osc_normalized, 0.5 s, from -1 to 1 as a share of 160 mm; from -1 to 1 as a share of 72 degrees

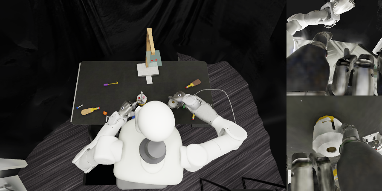R 410 -188 60, 1 -1 -100, -80 -60 0, 71, tips -51 -61 203, -49 -146 202, -17 -80 100, 3 -81 93, 21 -87 83. L 313 69 211, 31 -94 -17, 76 14 63, 46, tips -39 76 200, -37 131 201, -13 80 100, 8 81 93, 26 87 83. Camera 1 43 1275, 35 2 -94, 9 -100 1

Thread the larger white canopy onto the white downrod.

[-0.002, 0.003, 0.184, 0.000, 0.000, 0.000, 0.41, 0.000, 0.000, 0.000, 0.000, 0.000, 0.000, 0.000, 0.000, 0.000, 0.000, 0.000, 0.000, 0.000, 0.000, 0.000, 0.000, 0.000, 0.000, 0.000, 0.000, 0.000, -0.01, 0.000, 0.000, 0.000, 0.000, 0.000, 0.000, 0.000, 0.000, 0.000, 0.000, 0.000, 0.000, 0.000, 0.000, 0.000]
